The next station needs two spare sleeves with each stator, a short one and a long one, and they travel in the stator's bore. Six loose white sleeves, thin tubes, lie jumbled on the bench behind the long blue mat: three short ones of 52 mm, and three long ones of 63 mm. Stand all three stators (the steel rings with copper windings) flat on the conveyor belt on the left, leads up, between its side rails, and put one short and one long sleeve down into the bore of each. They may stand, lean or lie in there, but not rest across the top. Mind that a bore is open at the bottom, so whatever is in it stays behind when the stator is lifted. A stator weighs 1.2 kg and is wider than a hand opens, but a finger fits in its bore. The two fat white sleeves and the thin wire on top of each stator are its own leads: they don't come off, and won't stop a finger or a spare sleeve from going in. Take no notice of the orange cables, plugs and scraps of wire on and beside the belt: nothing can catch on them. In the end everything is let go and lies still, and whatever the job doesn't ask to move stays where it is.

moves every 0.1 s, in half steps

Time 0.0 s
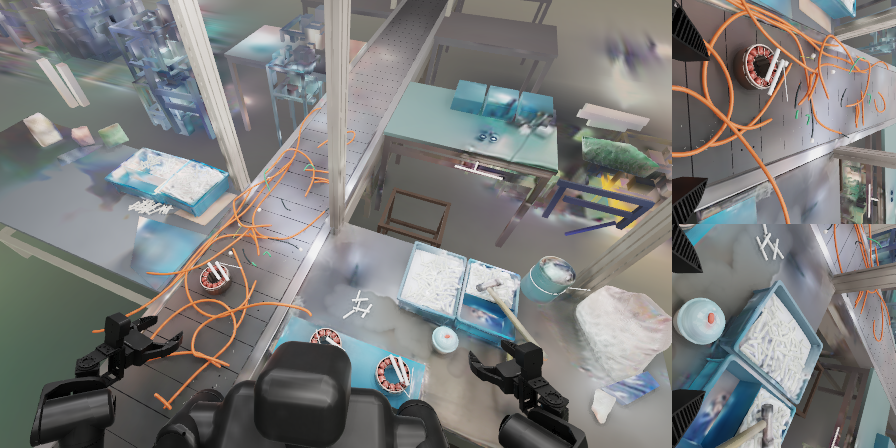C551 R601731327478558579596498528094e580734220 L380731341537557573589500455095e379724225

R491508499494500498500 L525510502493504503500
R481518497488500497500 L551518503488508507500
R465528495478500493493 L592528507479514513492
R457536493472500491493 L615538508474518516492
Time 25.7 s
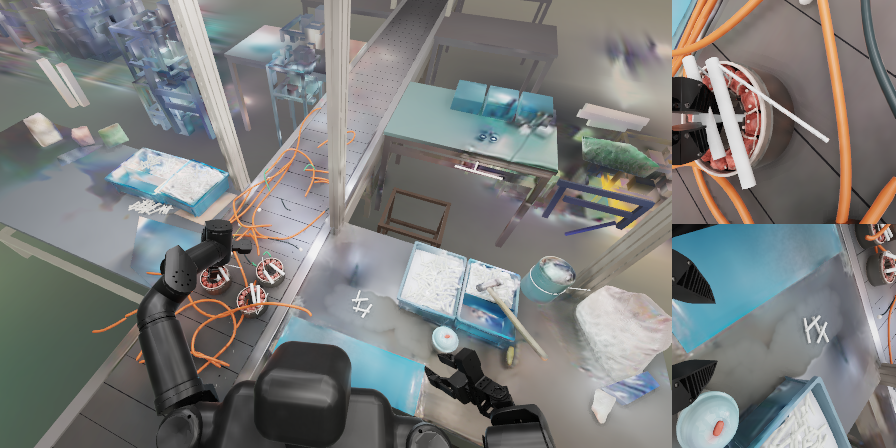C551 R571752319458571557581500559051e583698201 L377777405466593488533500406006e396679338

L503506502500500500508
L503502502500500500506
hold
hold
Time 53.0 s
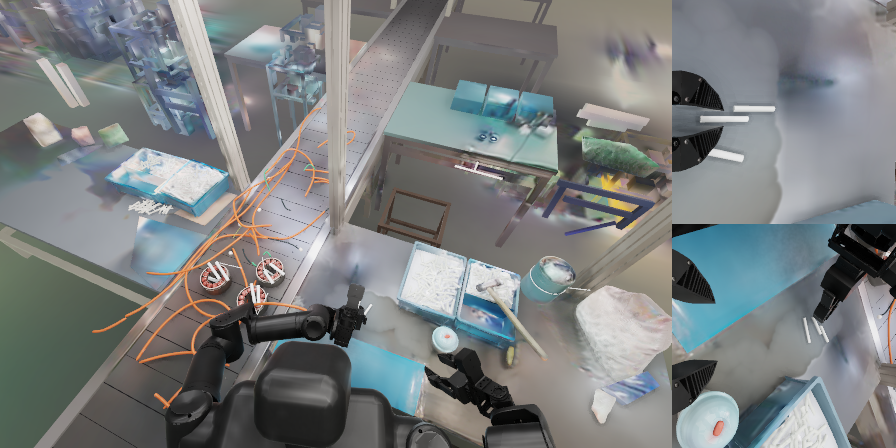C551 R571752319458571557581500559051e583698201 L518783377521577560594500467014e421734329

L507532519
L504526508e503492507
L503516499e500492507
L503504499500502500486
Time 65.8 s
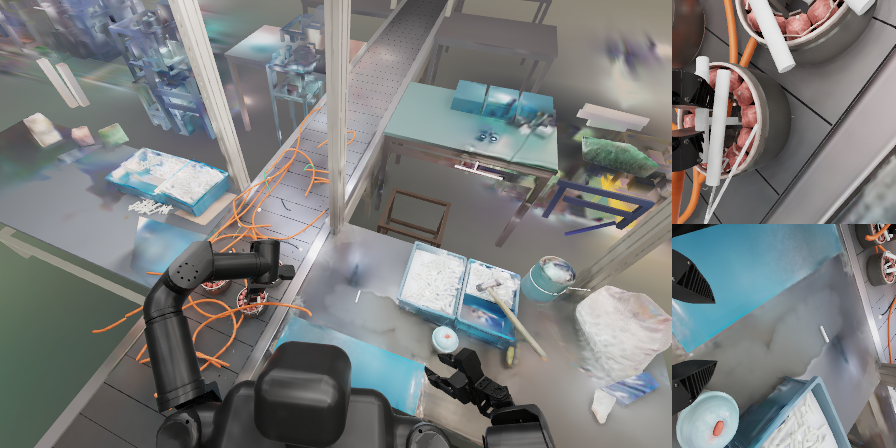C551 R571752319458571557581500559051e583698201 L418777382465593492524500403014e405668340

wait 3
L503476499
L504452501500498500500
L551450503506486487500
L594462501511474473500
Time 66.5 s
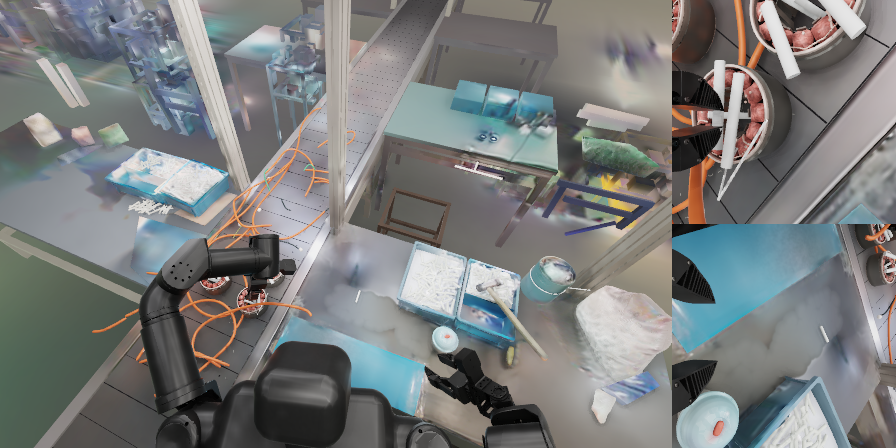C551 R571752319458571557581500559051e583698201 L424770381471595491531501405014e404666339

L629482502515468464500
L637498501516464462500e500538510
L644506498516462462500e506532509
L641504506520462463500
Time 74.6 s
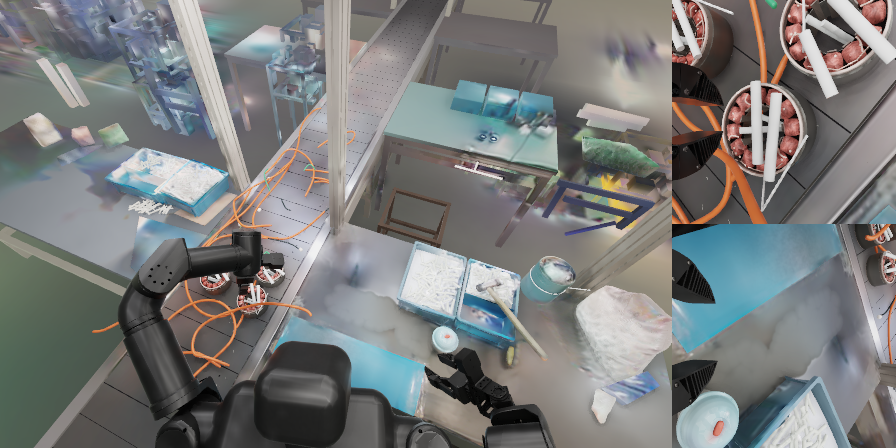C551 R571752319458571557581500559051e583698201 L411762385477597494523500403027e394659331

L387432535513500456526
L377442533511496455538
L384444533511496455527
L406454528512496465528
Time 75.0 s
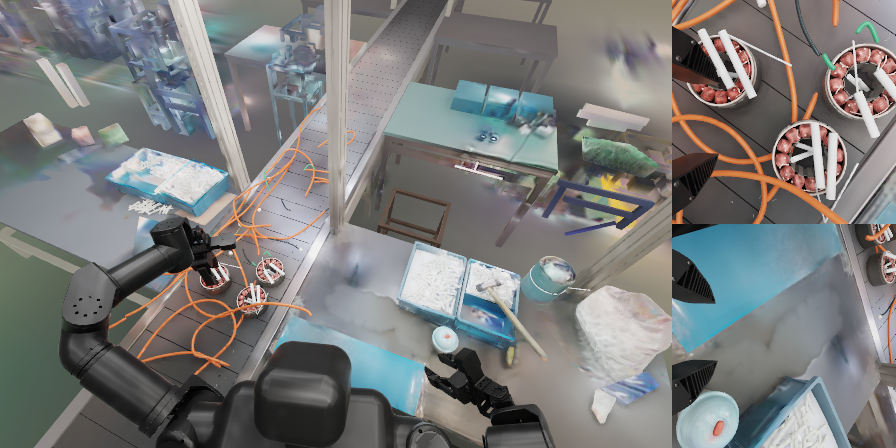C551 R571752319458571557581500559051e583698201 L389750392508600502523500403066e370660312

L428466521508496474517
L465482513503498488510
L484494506
hold
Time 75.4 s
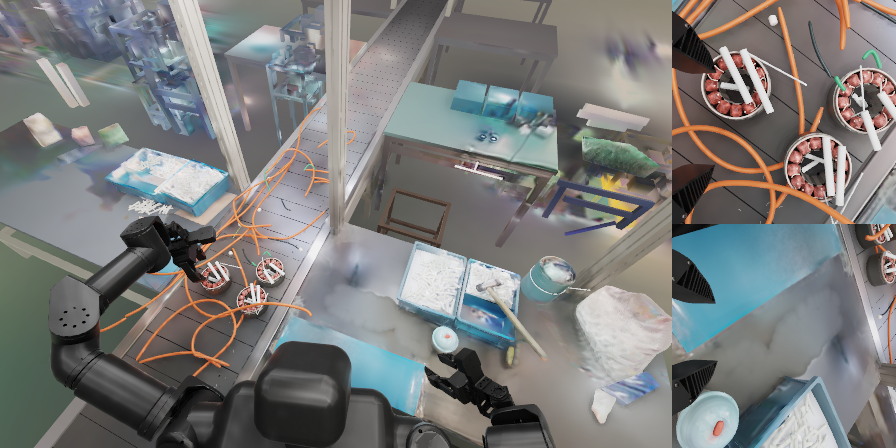C551 R571752319458571557581500559051e583698201 L382747394516599505525501403079e366663308

hold
hold
hold
hold
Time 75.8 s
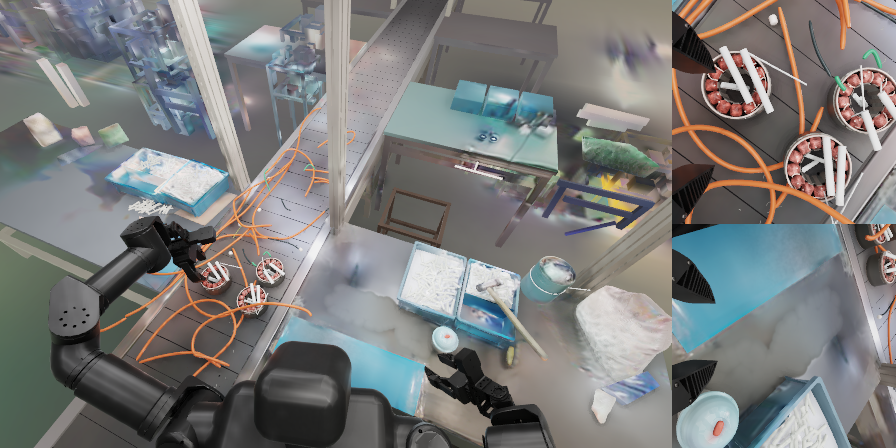C551 R571752319458571557581500559051e583698201 L382747394516599505525501403079e366663308

hold
hold
hold
hold
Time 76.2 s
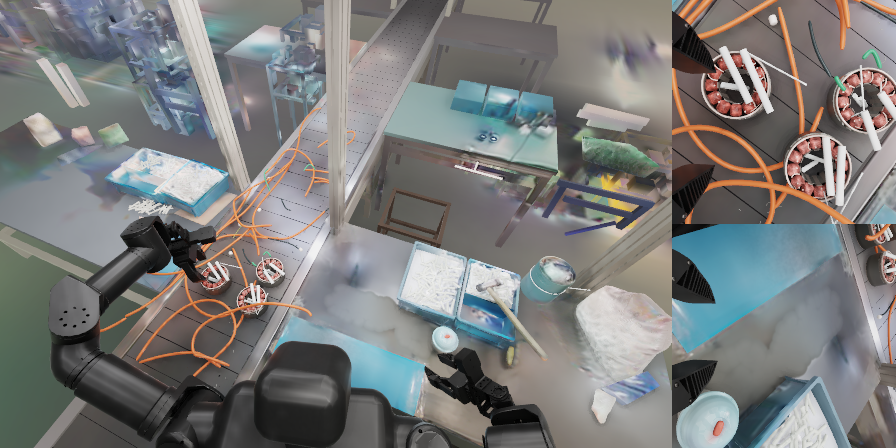C551 R571752319458571557581500559051e583698201 L382747394516599505525501403079e366663308

hold
hold
hold
hold
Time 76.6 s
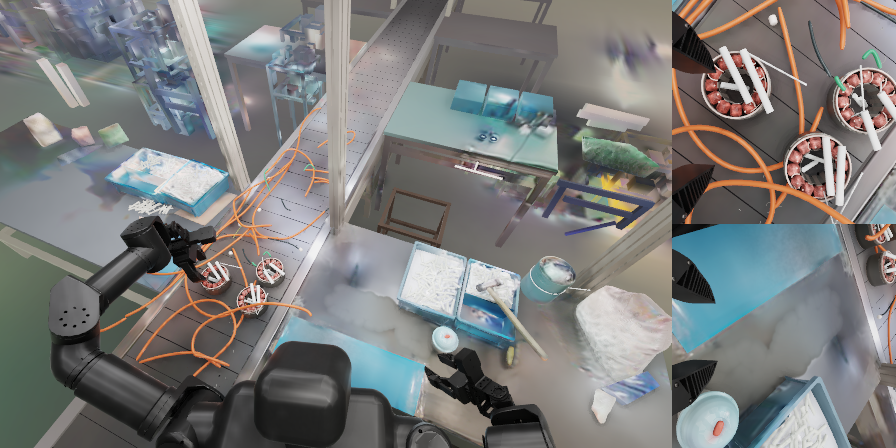C551 R571752319458571557581500559051e583698201 L382747394516599505525501403079e366663308

done
